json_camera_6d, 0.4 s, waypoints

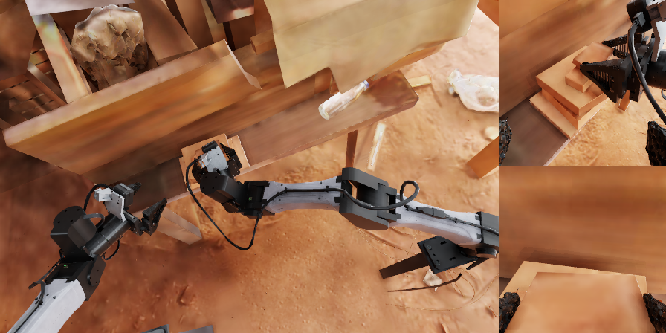R -113 -34 879, -41 -67 62, 88 -47 8, 82. L -249 70 767, 54 -60 59, 84 40 -36, 90. Camera 839, -13 -41 -90
{"right": {"position": [-0.113, -0.034, 0.879], "rotation": [-0.244, -0.578, -0.779, 0.878, -0.473, 0.077], "gripper": 0.082}, "left": {"position": [-0.249, 0.070, 0.767], "rotation": [0.018, -0.691, -0.722, 0.839, 0.403, -0.365], "gripper": 0.090}}

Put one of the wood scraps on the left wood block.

{"right": {"position": [-0.107, -0.028, 0.893], "rotation": [-0.262, -0.585, -0.767, 0.884, -0.465, 0.053], "gripper": 0.047}, "left": {"position": [-0.249, 0.070, 0.767], "rotation": [0.018, -0.688, -0.725, 0.839, 0.404, -0.363], "gripper": 0.091}}
